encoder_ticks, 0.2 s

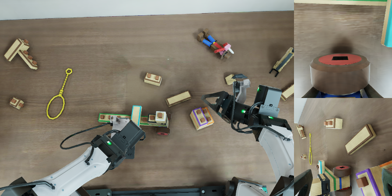R joints -16 74 34 -19 -51 24, 295 -192 119, 52 66 -55, -13 -57 -81, 74. L joints -46 75 32 -36 -11 -40, 179 116 28, 27 0 -96, -5 -100 -1, 31. Camera 29 31 896, 35 -1 -94, -3 -100 0
1870,2892,2440,1837,1470,2320,74,1526,2900,2416,1639,1925,1590,31

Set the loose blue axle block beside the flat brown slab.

1870,2892,2440,1837,1470,2320,75,1522,2895,2417,1630,1929,1585,0
